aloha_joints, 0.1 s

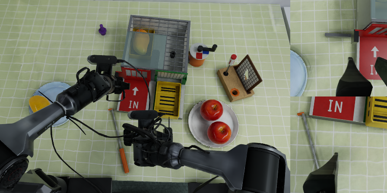R joints 74 99 -61 -33 53 92, 181 -3 75, 41 -3 -91, 4 -100 5, 100. L joints -37 90 -61 22 41 -46, 337 130 125, 46 -3 -89, -5 -100 0, 41. Camera -6 0 850, 38 2 -92, 4 -100 0
[-0.647, 1.571, -1.059, 0.388, 0.722, -0.811, 0.41, 1.293, 1.732, -1.071, -0.568, 0.924, 1.599, 1.00]

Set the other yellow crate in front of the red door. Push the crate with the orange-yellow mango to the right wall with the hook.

[-0.704, 1.492, -0.968, 0.357, 0.797, -0.909, 0.42, 1.240, 1.678, -0.990, -0.684, 0.881, 1.706, 1.00]
